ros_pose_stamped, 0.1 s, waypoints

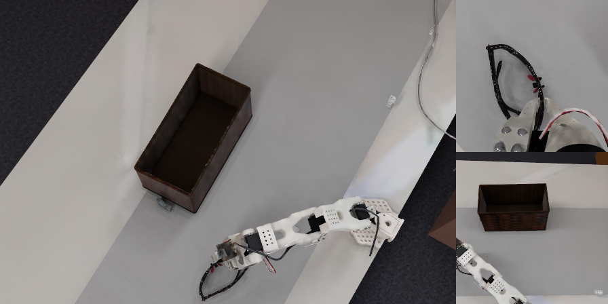R 197 248 41, 21 24 -95, 78 -63 1, 4. Camera 107 391 1437, 15 -24 -96, -85 -53 0
pose: {position: {x: 0.1971, y: 0.2481, z: 0.0408}, orientation: {x: -0.889, y: -0.428, z: -0.148, w: 0.064}}
gripper: {position: 0.0037}

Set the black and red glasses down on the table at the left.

pose: {position: {x: 0.1950, y: 0.2505, z: 0.0317}, orientation: {x: -0.889, y: -0.431, z: -0.142, w: 0.061}}
gripper: {position: 0.0000}
